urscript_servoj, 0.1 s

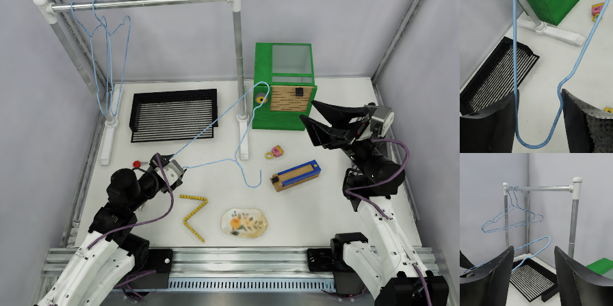R joints 3 48 31 63 -40 32, 247 -175 433, 50 66 56, 79 -62 2, 45. L joints -22 27 22 -6 17 31, 237 174 212, 75 -63 -18, -64 -62 -45, 51. Camera -174 -13 980, 50 4 -87, 0 -100 -4
servoj([0.0466, 0.8302, 0.5446, 1.0992, -0.6926, 0.5639]) # right
rq_move(123) # right
servoj([-0.3876, 0.4780, 0.3781, -0.0972, 0.2980, 0.5432]) # left
rq_move(107) # left

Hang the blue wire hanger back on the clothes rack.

servoj([0.0480, 0.8330, 0.5399, 1.0889, -0.6650, 0.5608]) # right
servoj([-0.3692, 0.4863, 0.3900, -0.0476, 0.3304, 0.2957]) # left
rq_move(224) # left
